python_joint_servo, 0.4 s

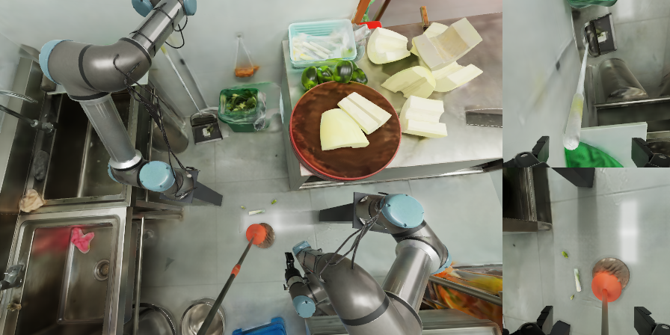R joints 218 -39 125 -172 -112 28, -291 -124 -207, 34 18 -92, -92 -14 -37, 87. L joints 85 -59 74 -103 -63 -98, 705 648 193, 0 45 -89, -100 -4 -2, 88. Camera -107 -1 984, 24 11 -97, 15 -99 -8
right.servo_j([3.801, -0.678, 2.187, -3.003, -1.960, 0.493])
right.gripper.move(0.087)
left.servo_j([1.490, -1.031, 1.292, -1.789, -1.106, -1.705])
left.gripper.move(0.088)

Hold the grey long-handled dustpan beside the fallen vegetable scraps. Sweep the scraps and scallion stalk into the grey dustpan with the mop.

right.servo_j([3.820, -0.565, 2.034, -2.984, -2.079, 0.646])
